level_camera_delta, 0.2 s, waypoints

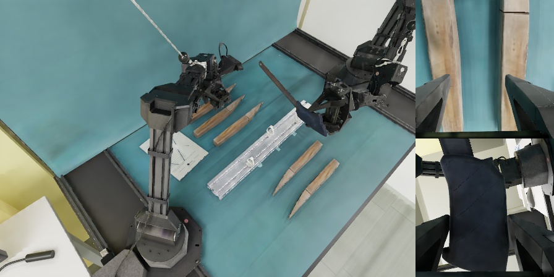R 287 586 470, -95 4 -31, 11 97 -23, 47. L 15 733 645, 10 99 4, 67 -4 -74, 46. Camera 792, 0 83 56, 100 0 0

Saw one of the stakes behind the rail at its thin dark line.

R500500500500500500456 L517481492498501505501
